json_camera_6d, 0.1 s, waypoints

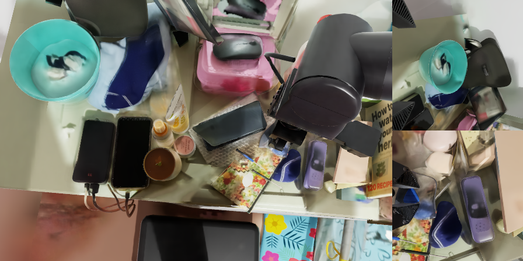R 182 10 705, 5 19 98, -42 89 -16, 23. L -408 -2 519, 37 -57 74, 89 44 -10, 103. Camera 731, 0 -24 -97
{"right": {"position": [0.182, 0.010, 0.705], "rotation": [0.907, 0.402, -0.125, -0.418, 0.895, -0.157], "gripper": 0.023}, "left": {"position": [-0.408, -0.002, 0.519], "rotation": [0.267, -0.694, -0.668, 0.890, 0.443, -0.105], "gripper": 0.103}}

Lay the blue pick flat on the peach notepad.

{"right": {"position": [0.183, 0.006, 0.691], "rotation": [0.908, 0.402, -0.119, -0.417, 0.895, -0.157], "gripper": 0.018}, "left": {"position": [-0.408, -0.002, 0.519], "rotation": [0.267, -0.694, -0.668, 0.890, 0.443, -0.105], "gripper": 0.103}}
